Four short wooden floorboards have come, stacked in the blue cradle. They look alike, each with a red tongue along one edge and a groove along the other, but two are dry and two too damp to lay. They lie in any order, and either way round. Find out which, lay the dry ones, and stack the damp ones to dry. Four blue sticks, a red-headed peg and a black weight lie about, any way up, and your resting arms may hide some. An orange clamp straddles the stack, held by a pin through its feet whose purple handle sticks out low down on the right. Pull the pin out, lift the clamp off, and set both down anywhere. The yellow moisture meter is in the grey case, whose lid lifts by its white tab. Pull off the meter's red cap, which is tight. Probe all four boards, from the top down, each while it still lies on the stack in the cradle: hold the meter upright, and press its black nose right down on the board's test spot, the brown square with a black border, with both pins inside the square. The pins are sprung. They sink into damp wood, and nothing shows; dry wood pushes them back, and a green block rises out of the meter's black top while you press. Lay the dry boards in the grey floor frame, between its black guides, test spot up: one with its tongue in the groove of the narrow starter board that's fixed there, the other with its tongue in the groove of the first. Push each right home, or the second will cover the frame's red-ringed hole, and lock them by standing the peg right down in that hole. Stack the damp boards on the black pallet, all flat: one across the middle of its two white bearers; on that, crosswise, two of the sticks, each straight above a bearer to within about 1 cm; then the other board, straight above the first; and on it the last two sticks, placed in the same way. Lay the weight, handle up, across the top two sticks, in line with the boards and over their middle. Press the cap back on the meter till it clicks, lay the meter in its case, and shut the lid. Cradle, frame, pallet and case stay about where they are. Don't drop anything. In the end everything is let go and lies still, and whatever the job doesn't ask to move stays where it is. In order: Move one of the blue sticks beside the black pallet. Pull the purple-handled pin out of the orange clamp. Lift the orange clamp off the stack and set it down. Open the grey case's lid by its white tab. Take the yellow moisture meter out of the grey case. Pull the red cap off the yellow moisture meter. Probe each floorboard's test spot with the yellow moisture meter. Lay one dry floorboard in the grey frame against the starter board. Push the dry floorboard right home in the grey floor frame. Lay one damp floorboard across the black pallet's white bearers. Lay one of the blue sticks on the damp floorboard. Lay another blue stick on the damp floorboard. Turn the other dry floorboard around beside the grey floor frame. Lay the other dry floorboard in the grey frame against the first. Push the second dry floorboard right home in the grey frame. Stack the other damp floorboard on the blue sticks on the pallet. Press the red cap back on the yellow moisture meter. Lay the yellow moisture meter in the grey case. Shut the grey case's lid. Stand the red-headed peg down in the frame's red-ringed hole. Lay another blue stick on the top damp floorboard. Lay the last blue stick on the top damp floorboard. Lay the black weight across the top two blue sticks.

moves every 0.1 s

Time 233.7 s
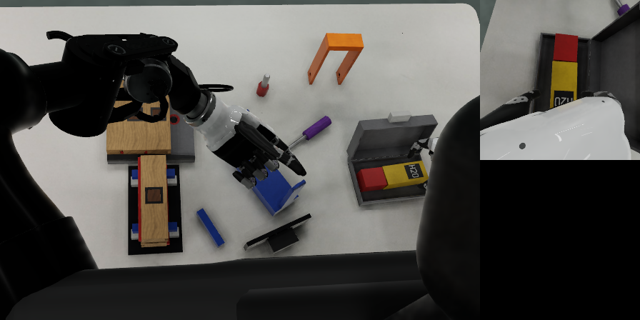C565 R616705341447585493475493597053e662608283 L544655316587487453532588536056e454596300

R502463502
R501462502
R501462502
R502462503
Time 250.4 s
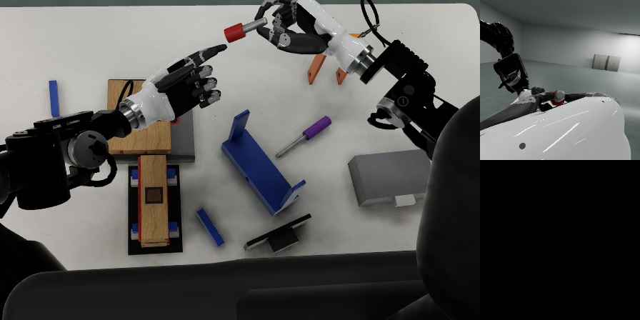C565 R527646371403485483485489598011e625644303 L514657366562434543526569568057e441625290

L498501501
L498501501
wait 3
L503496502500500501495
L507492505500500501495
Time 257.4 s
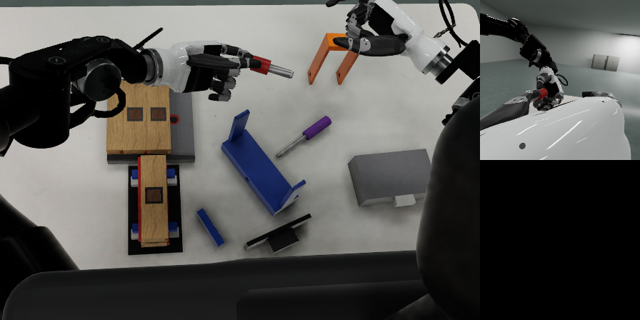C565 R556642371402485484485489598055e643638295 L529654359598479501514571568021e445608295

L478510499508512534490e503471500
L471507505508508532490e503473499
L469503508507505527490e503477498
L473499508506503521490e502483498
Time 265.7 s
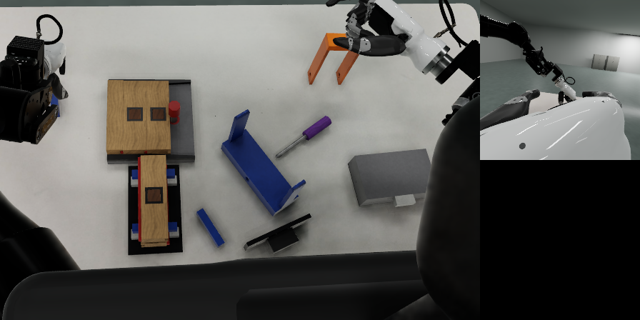C565 R556642371403485484485489598056e643638295 L444707374526596506480499598043e445614295

L475507490498497502500e494505494
L494503498
hold
hold
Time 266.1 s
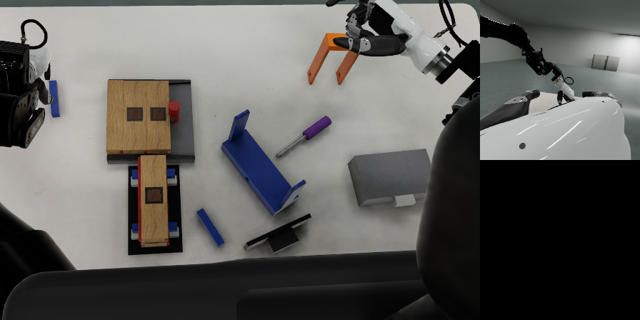C565 R556642371403485484485489598056e643638295 L440708372525597506478500598043e443615294

hold
hold
L501502500500501500520
L501504500500501500520
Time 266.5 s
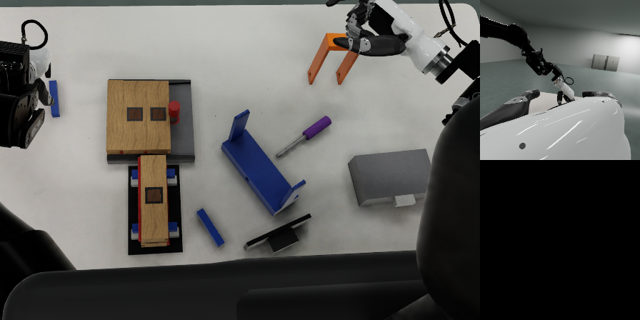C565 R556642371403485484485489598056e643638295 L440709372525597506479500598056e444615294

L500507500500500500529
L500509501500500500522
L501512500499500500518
L501515500499500500511
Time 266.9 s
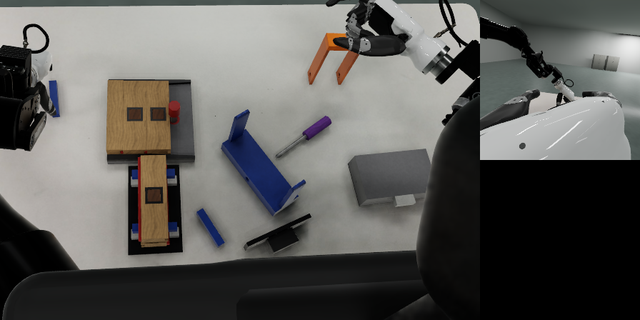C565 R556642371403485484485489598056e643638295 L439711372524597506479500598085e445618295

L502514499500500500506
L502512499
L501511499
L501507499500500499460
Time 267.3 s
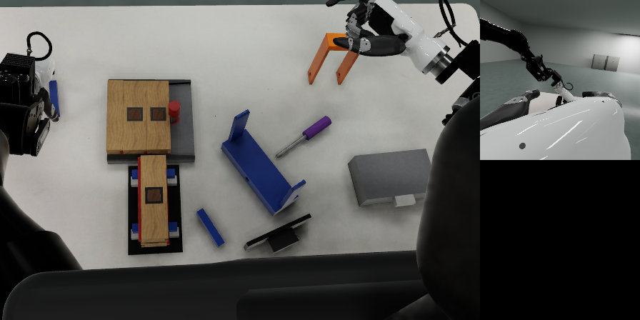C565 R556642371403485484485489598056e643638295 L440717372524597506479500598081e447622295

L501503499499500499460
L500500500500500500460
L501500500500500500460
L500500500500500500460
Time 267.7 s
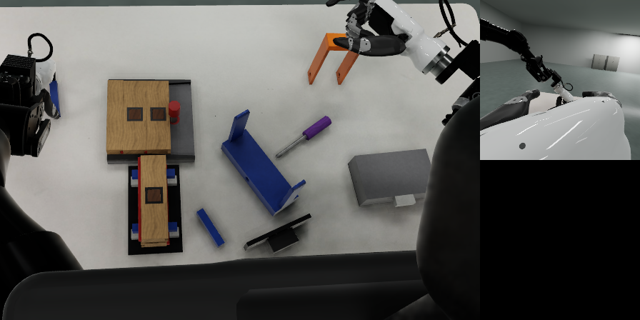C565 R556642371403485484485489598056e643638295 L440717372525597505479500598073e447622295

L499495500
L500491500
L498487501
L497485500
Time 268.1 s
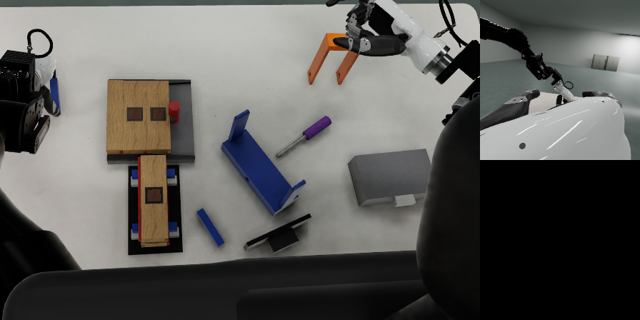C565 R556642371403485484485489598056e643638295 L441714372525597505479500598073e446619295

L497485500
L497485501
L497485501
L497486500
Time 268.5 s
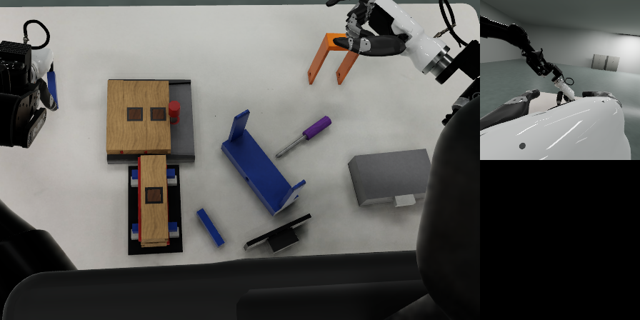C565 R556642371403485484485489598056e643638295 L441708372525597505479500598073e444615294

L498487500
L498488500
L498492501
L497497500
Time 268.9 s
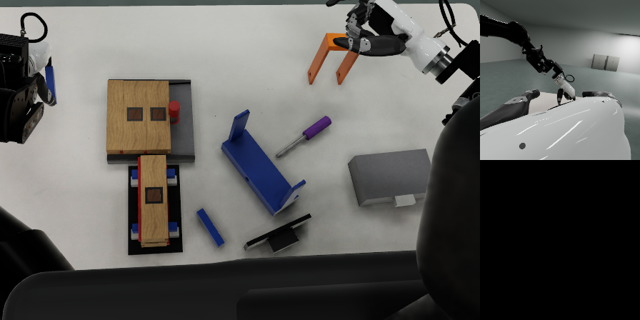C565 R556642371403485484485489598056e643638295 L441705373525597505479500598073e443612293

L498499499
L498500499
L498500500
L498500500
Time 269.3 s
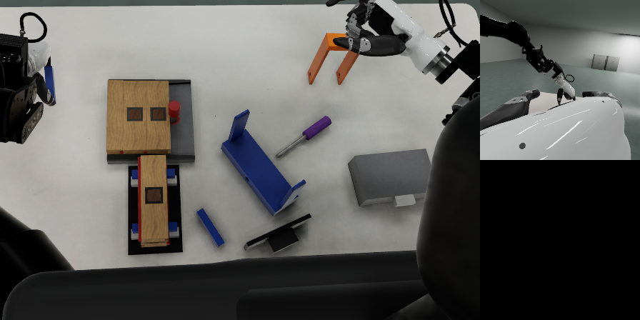C565 R556642371403485484485489598056e643638295 L440704372525597505479500598073e443612293

hold
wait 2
L502498500500502500490e499498500
L510495500501508501490e499495499
L522490499502516501490e497490497
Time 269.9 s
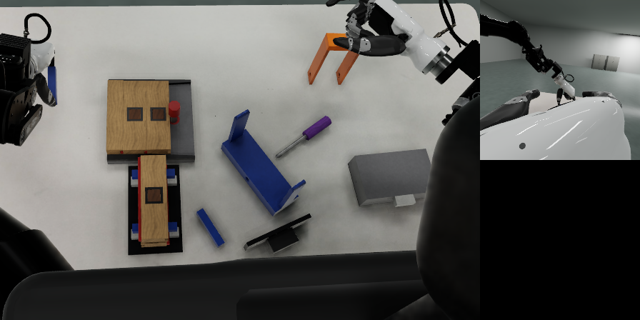C565 R556642371403485484485489598056e643638295 L443704372524597504488499599073e442610293

L534486495502523501490e496486496
L542484489503529502490e495482494
L551482480503534501490e495479493
L556481468501537500490e495477491
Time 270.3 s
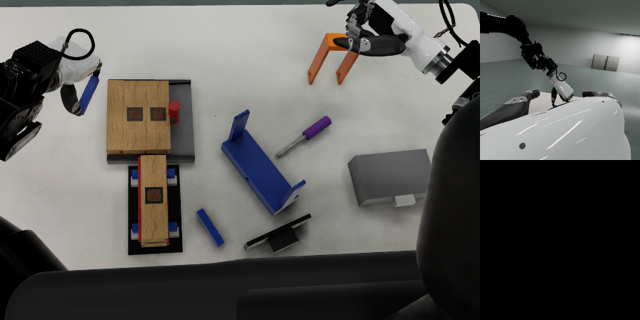C565 R556642371403485484485489598056e643638295 L462699363521598495534497594073e440604290

L557481456500540499490e494477489
L556482445500541498490e494478487
L550483436499541498490e494479486
L543482431498540498490e495481486
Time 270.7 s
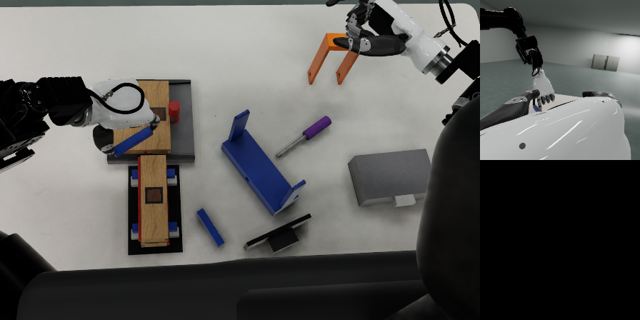C565 R556642371403485484485489598056e643638295 L483693337514597481582499557073e438595286

L534483431498537498490e495483486
L526485436499533498490e496486487
L517487445499527498490e496489488
L511490459499520498490e497492491
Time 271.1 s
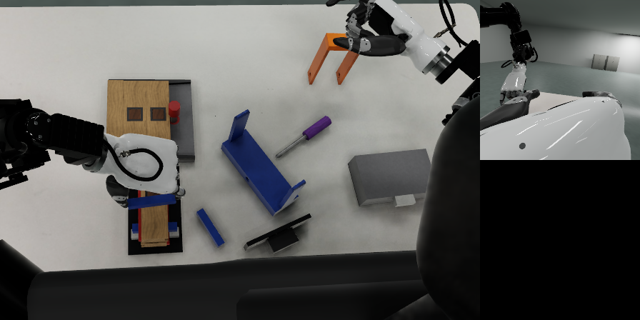C565 R556642371403485484485489598056e643638295 L492689313507596474598498518073e437590281

L506493477499511499490e498495495
L503497492500504500490e499498498
hold
hold
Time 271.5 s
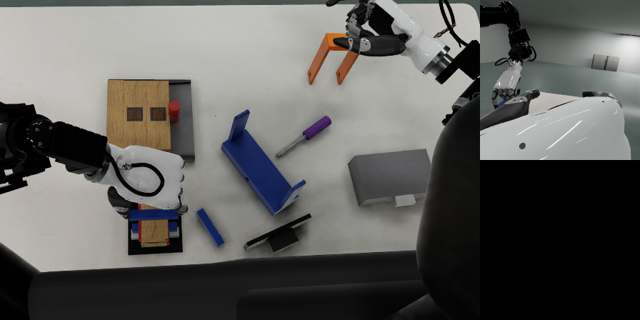C565 R556642371403485484485489598056e643638295 L493687307504596473600498508073e436589280

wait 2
L500503500
L500507500
L500512500
L501515499
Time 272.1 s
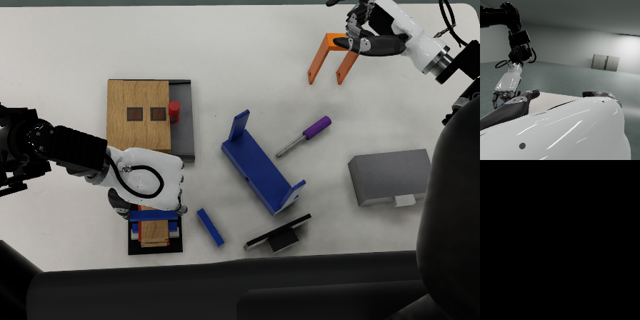C565 R556642371403485484485489598056e643638295 L493689307505596474600497508073e437590281

L501514498500500501490
L501512498
L501512499e498511502
L500511499e497512501
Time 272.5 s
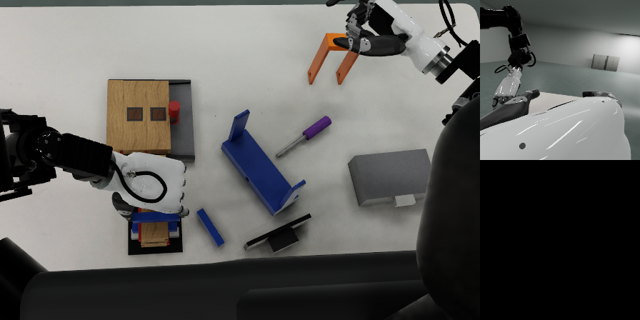C565 R556642371403485484485489598056e643638295 L493695308504597475600498508073e437594283

L498510496
L499506498
L500503500500500500525
L501501500500500500525
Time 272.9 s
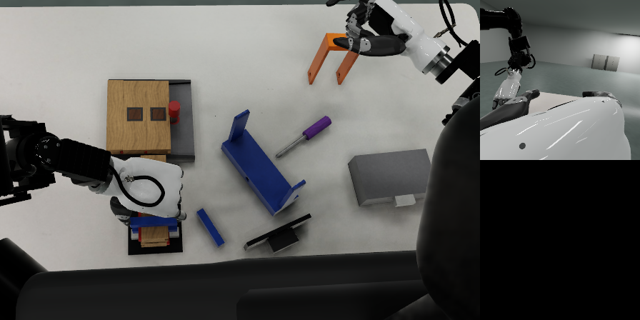C565 R556642371403485484485489598056e643638295 L493697307504596474600498509073e436596284

L501501500500501500517
hold
hold
hold
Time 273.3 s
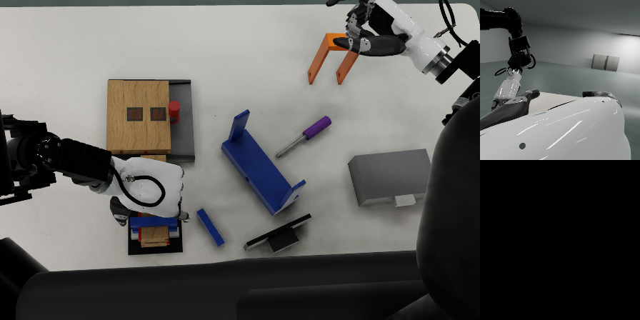C565 R556642371403485484485489598057e643638295 L493697307504596474600498508088e437596284

hold
L500496500
L500491500
L500487501
L499485501e494494488
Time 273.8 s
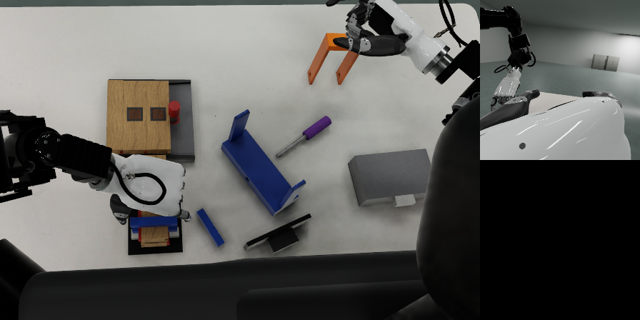C565 R556642371403485484485489598057e643638295 L493694307504596474600498507088e436594283

L499486501e494495489
L499488501
L499489501
L500493501
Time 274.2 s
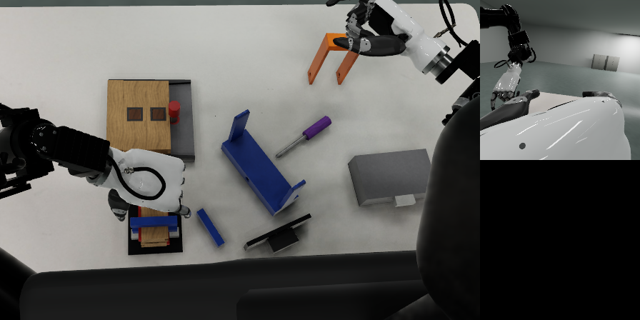C565 R556642371403485484485489598057e643638295 L493689307504596474600498507088e435592279

L500497501
hold
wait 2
L503501503498497500500e501502502
L515504509494492500500e504509511
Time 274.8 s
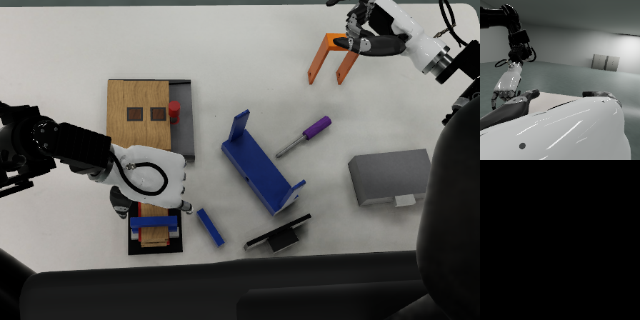C565 R556642371403485484485489598057e643638295 L495688309505596472599498512089e435593280

L530508512488487499500e508519521
L543511506481484497500e511528527
L550510497477485495500e513533526
L547507490478488494500e512532521
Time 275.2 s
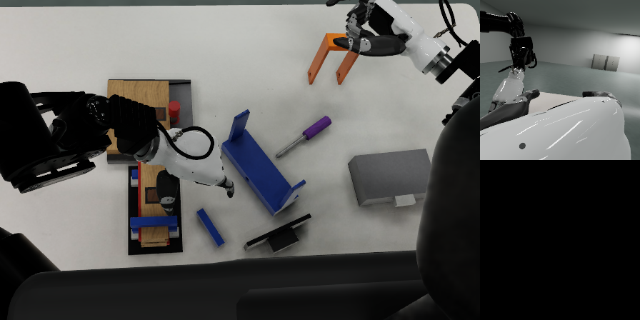C565 R556642371403485484485489598057e643638295 L511689313517587454595498532089e439602288

L532505489484493496500e508523512
L513504493493498499500e504511505
L503503497
hold
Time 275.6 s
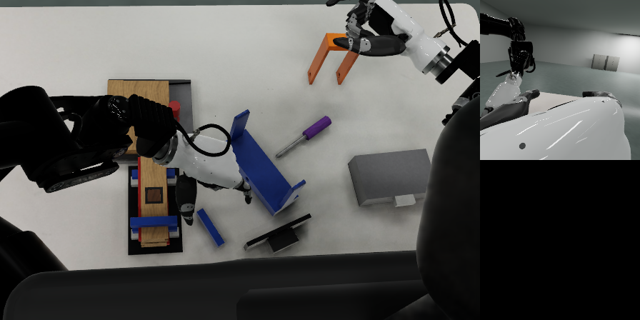C565 R556642371403485484485489598057e643638295 L519690310523580444592500538089e441608291

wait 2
L500506500500500500496
L500511500
L500514499500500500488
L500515499500500500489
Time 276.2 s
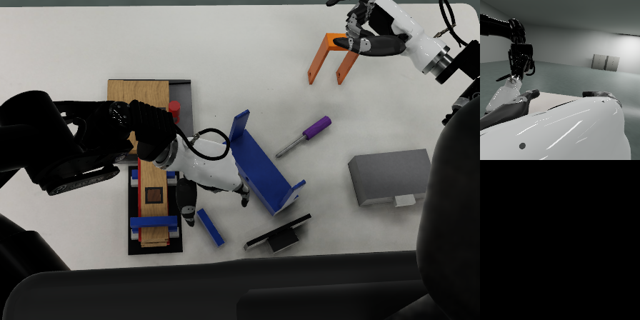C565 R556642371403485484485489598057e643638295 L519693310523580445592500538082e441610292

L500516499
L500510499
L500510499499500500490
L500513500500500500490
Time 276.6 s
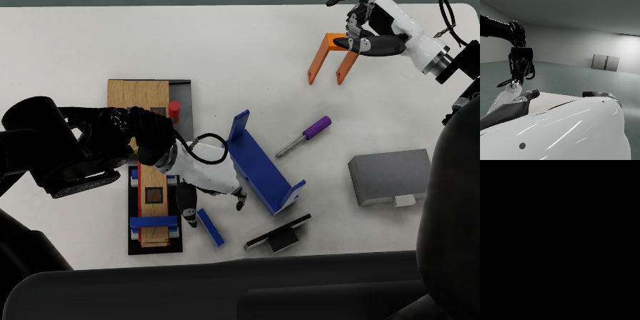C565 R556642371403485484485489598057e643638295 L519698311524580445592500539072e442613293

L500515498
L500509498
L500510498499500500490
L500513499500500500489
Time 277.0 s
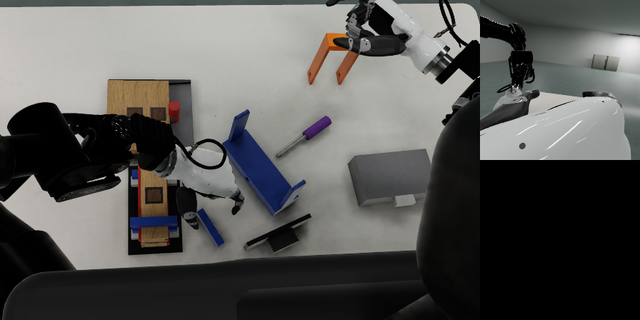C565 R556642371403485484485489598057e643638295 L519703310524580444592500539060e444616294

L500516498
L500510499
L500510499499500500491e506503505
L500513499500501500491e507505505
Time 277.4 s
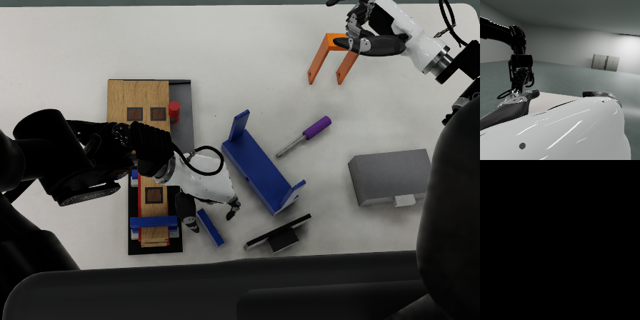C565 R556642371403485484485489598057e643638295 L519709310523580444592500539050e445619295

L502513500
L501509499
L500509498
L500513499
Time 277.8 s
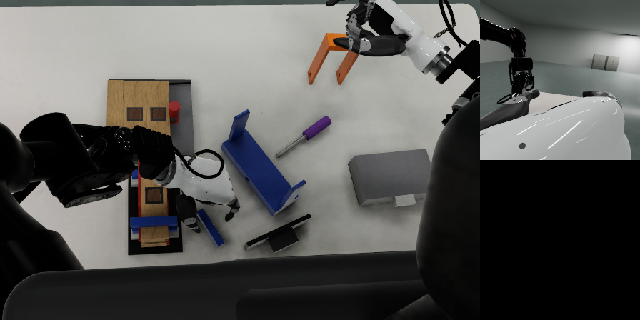C565 R556642371403485484485489598057e643638295 L519713311523580445592500538048e447621296

L500515498
L500509497
L500508497
L500509499
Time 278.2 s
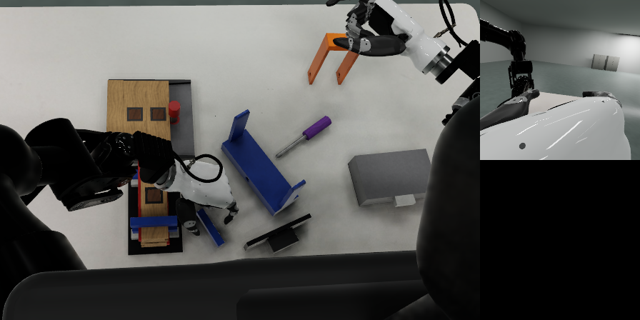C565 R556642371403485484485489598057e643638295 L519716311523580445592500538048e448624296

L500506498499500500460
L500502498499500500460
L500501499500500500486
L500501499500500500492
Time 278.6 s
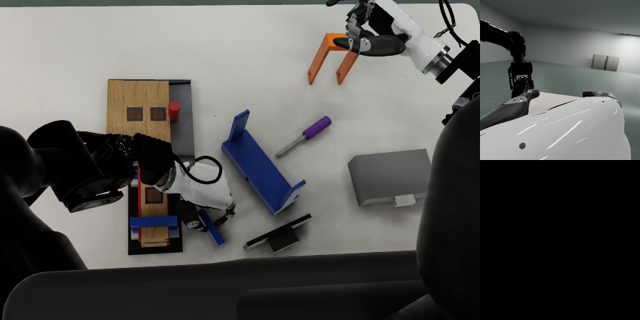C565 R556642371403485484485489598057e643638295 L519718310523580444592500538013e449625296

L500500499500500500492
L500500499500500500492
L500496499
L500492500
L499487502
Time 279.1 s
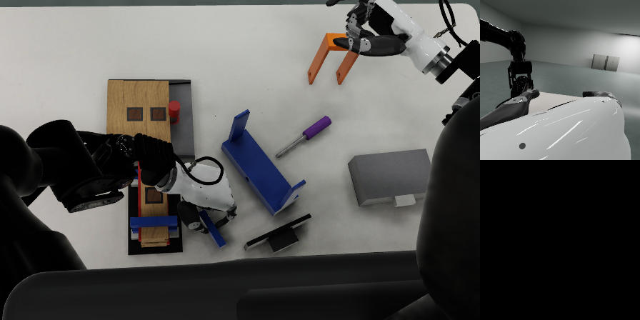C565 R556642371403485484485489598057e643638295 L519716309523579444593500538013e448624296

L499485503e497485502
L499486503e498486502
L500485504
L499484503
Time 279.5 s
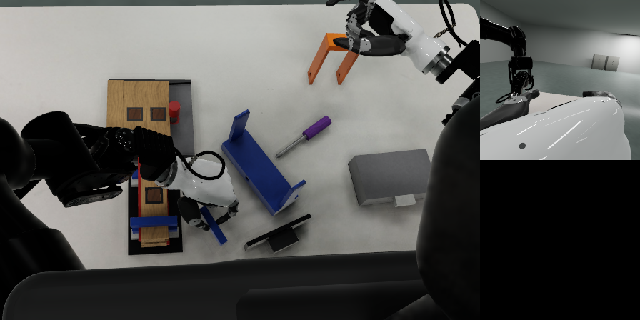C565 R556642371403485484485489598057e643638295 L519710309523579444593500538013e447619297

L499486502
L499487503
L500487503
L500492503
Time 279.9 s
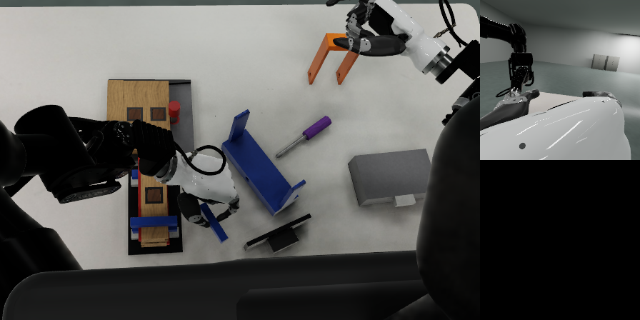C565 R556642371403485484485489598057e643638295 L519706309523579444592500538013e446616296

L500497502
L500498502
L500498502
L500499502
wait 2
L499497503500498500492e499497499
L497493510501492500492e495492497
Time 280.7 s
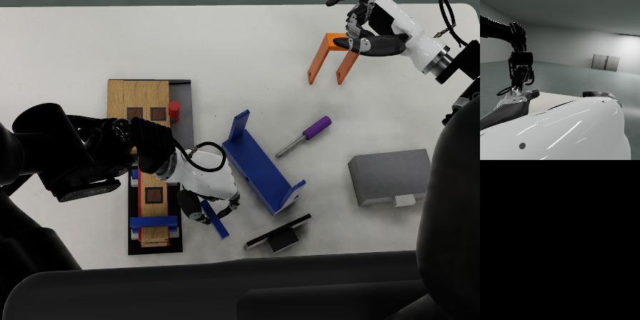C565 R556642371403485484485489598057e643638295 L519705311525580445591500541013e445614295

L492488518503484499492e491485493
L487482525503477499492e487479488
L481477531503472499492e485476484
L473475532503468499492e484474480
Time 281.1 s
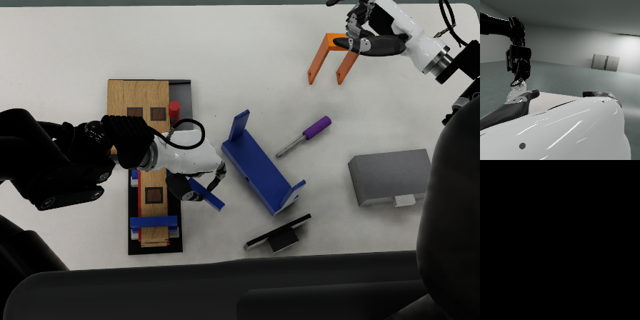C565 R556642371403485484485489598057e643638295 L513698322544580460570497571013e440606290

L466475530502465500492e484474477
L462476526501464500492e485476475
L461480519500466499492e487480475
L464484511499471499492e489485478
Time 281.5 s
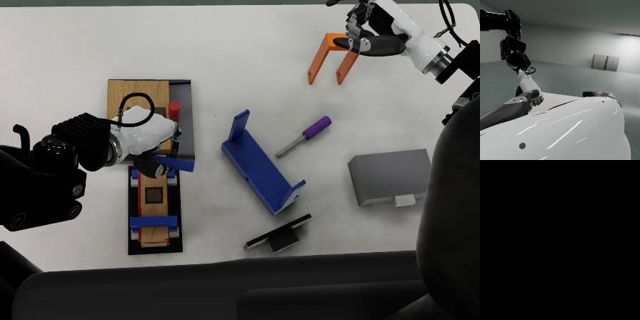C565 R556642371403485484485489598057e643638295 L498690331558580486526498596013e435598282

L472488505498478500492e492489482
L483492502499487500492e495493489
L493497501500495500492e498497495
hold
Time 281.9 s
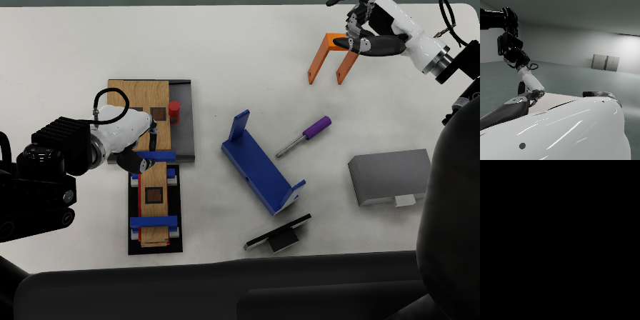C565 R556642371403485484485489598057e643638295 L492687332560580495510499599013e433595277

hold
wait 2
L500504500
L500508500499500500492
L501513500
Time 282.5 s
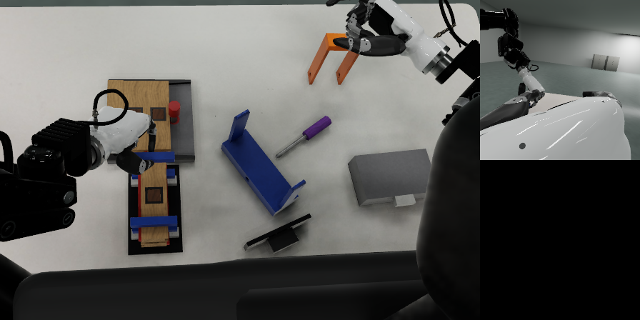C565 R556642371403485484485489598057e643638295 L491689332560580495509500600013e433596278

L502515500498501500492
L502514499
L502512499
L502512499499501500492
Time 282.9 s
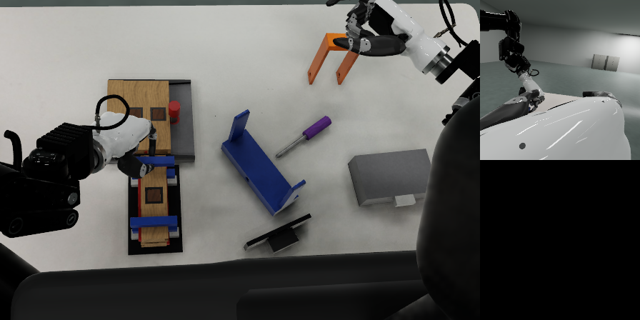C565 R556642371403485484485489598057e643638295 L491695332560580493510501600013e434599282

L502511499
L502508500
L502506499
L502503499500501500535e498505498
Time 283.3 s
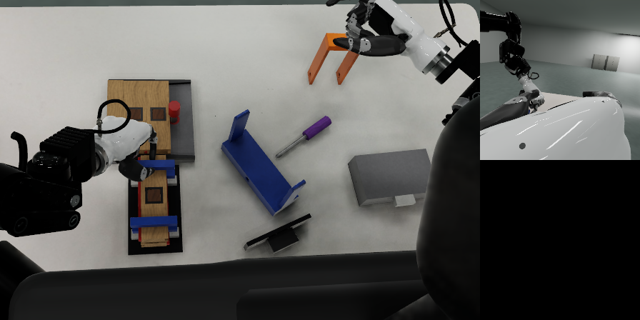C565 R556642371403485484485489598057e643638295 L492697332560580492511502599015e435601283

L501501500500501500535e498504497
L498502499499499500521
L499501499499500500505
hold
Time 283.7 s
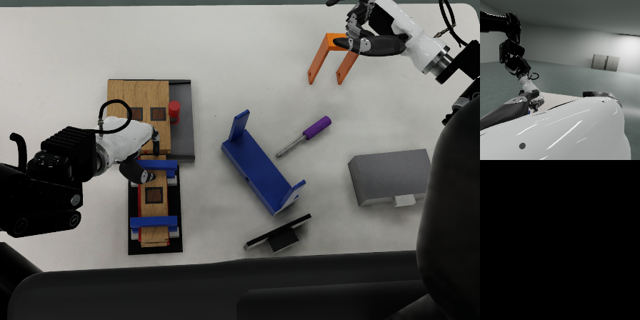C565 R556642371403485484485489598057e643638295 L492698332560580492511503599037e434602282

hold
hold
L500495500
L500491500
L500487501
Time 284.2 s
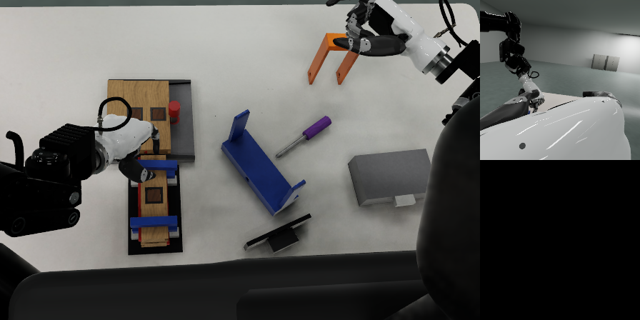C565 R556642371403485484485489598057e643638295 L492696332560580491511503599037e434601282

L500486501
L500486501
L500488501
L500488501
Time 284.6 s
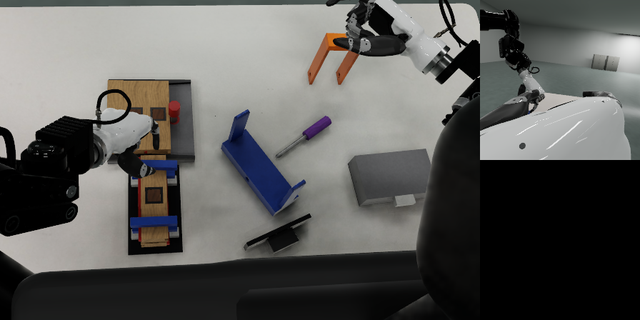C565 R556642371403485484485489598057e643638295 L492691332560580491511503599037e433597279

L500493500
L500497501
hold
hold
R497502498500499499500e500499500
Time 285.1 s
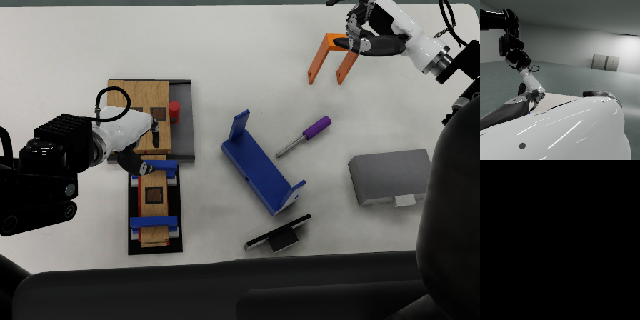C565 R556642371403485484485489598057e643638296 L492689332560580491511503599037e433597278

R490507494501498495500e499498503
R479514487504495491500e496497506
R469520480507492488500e493495510
R463525473509489485500e490493513
